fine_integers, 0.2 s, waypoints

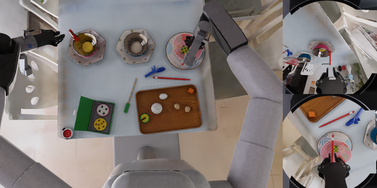R 552 -231 93, -1 0 -100, 50 87 0, 15. L 612 357 176, 52 -47 -71, 65 76 -3, 20. Camera 201 25 1012, 15 -1 -99, -6 -100 0
55212,-23110,9301,-8091,-30259,34,1534,61170,35688,17643,8159,22533,-3692,2009

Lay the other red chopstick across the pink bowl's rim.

55018,-22817,16289,-8208,-30332,-82,1525,61245,35625,17719,8059,22431,-3777,2045
